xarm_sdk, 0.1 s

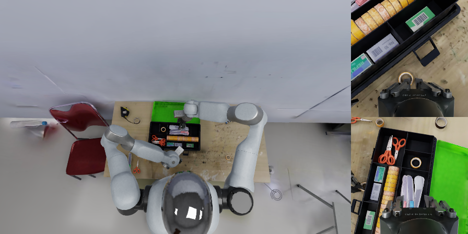R 452 10 162, -3 26 -97, 99 12 1, 47. L 257 5 14, 19 -17 -97, -66 -75 0, 12. Camera 34 32 1465, 35 0 -94, 1 -100 0
right.set_servo_cartesian([452.5, 9.9, 161.6, 179.7, -15.0, 97.3])
right.set_gripper_position(388)
left.set_servo_cartesian([257.1, 5.3, 13.8, 179.7, -14.6, -41.4])
left.set_gripper_position(103)

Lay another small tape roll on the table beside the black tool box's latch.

right.set_servo_cartesian([452.6, 9.9, 161.6, 179.7, -14.9, 97.2])
right.set_gripper_position(394)
left.set_servo_cartesian([258.3, 4.6, 14.3, 179.8, -14.6, -41.2])
left.set_gripper_position(122)
